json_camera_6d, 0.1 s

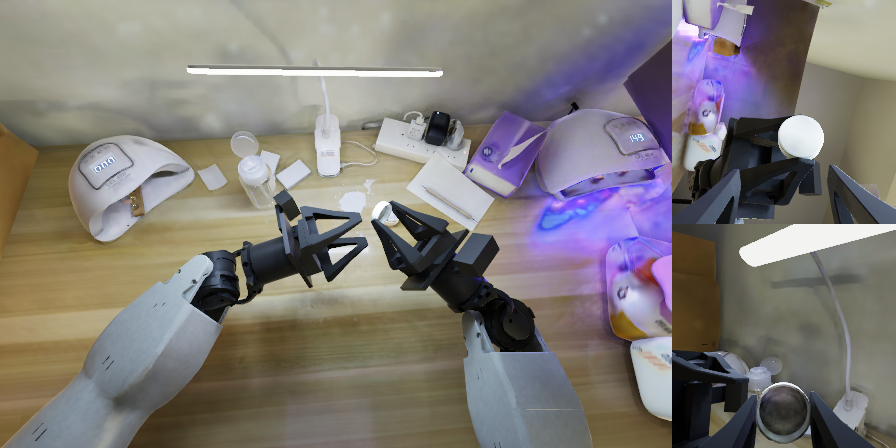R 70 -9 420, -72 -69 -3, 65 -70 30, 32. L 28 11 430, 95 -32 -2, -21 -57 -80, 54. Camera 559, 1 -38 -92
{"right": {"position": [0.070, -0.009, 0.420], "rotation": [0.225, -0.199, -0.954, 0.652, -0.697, 0.299], "gripper": 0.032}, "left": {"position": [0.028, 0.011, 0.430], "rotation": [-0.242, -0.759, 0.604, -0.213, -0.566, -0.797], "gripper": 0.054}}

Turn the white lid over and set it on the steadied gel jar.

{"right": {"position": [0.070, -0.009, 0.420], "rotation": [0.226, -0.198, -0.954, 0.651, -0.697, 0.300], "gripper": 0.025}, "left": {"position": [0.021, 0.000, 0.433], "rotation": [-0.259, -0.761, 0.595, -0.210, -0.557, -0.804], "gripper": 0.055}}
